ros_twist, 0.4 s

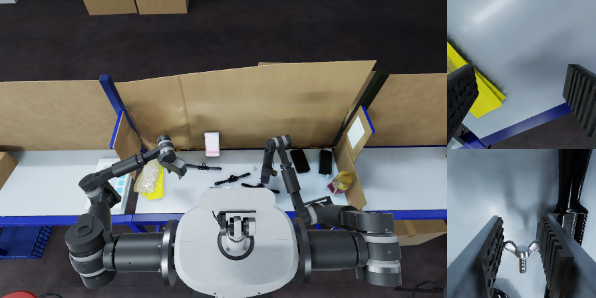R 469 -190 48, -8 -3 -100, -97 25 7, 24. L 457 273 139, 0 0 -100, -50 -86 0, 60. Camera -171 21 1281, 56 1 -83, -1 -100 -2

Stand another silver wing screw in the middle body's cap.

right_twist: {linear: {x: 0.008, y: 0.077, z: 0.017}, angular: {x: -0.09, y: 0.18, z: 1.89}}
right_gripper: {position: 0.022}
left_twist: {linear: {x: 0.000, y: 0.000, z: 0.000}, angular: {x: 0.00, y: 0.00, z: 0.00}}
left_gripper: {position: 0.060}
